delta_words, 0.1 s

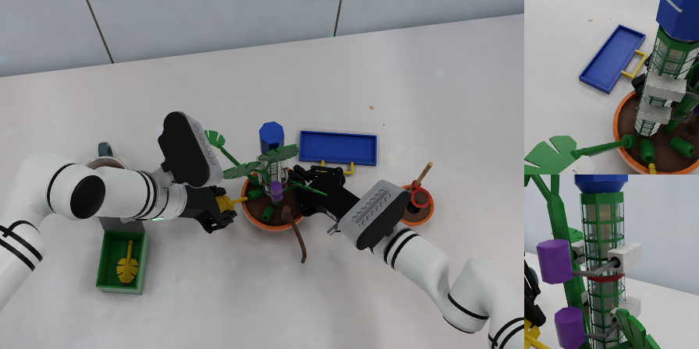R 53 965 367, -65 37 66, 71 0 70, 5. L -58 940 309, 46 86 22, 44 0 -90, 33. Camera 1030, 0 94 35, 100 0 0

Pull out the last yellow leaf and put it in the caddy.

R right 0 tipaway 0 close 5 L left 2 up 1 away 1 tipaway 0 close 32
